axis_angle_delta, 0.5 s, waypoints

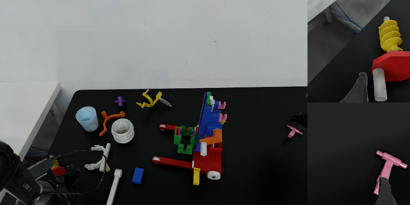R 391 -463 103, 52 -24 -82, -36 -93 4, 43. L 252 348 63, 62 45 -65, 59 -81 0, 75. Camera 20 25 635, 68 3 -73, -1 -100 -4

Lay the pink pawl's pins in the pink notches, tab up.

right position: -0.7 -1.5 -1.9; rotation: -0.59 -0.02 0.81 27.5; gripper: 4.4
left rotation: 0.87 -0.29 -0.41 0.1; gripper: 7.6
